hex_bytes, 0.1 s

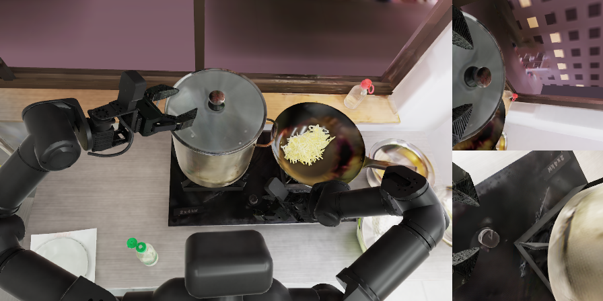R 201 1167 381, -44 84 32, 59 0 81, 58. L -51 695 504, 69 38 62, 67 -1 -74, 74. Camera 1347, 6 89 46, 100 -7 0

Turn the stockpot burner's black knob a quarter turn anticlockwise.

8107B57327BD7F48655E380080080080080080035A
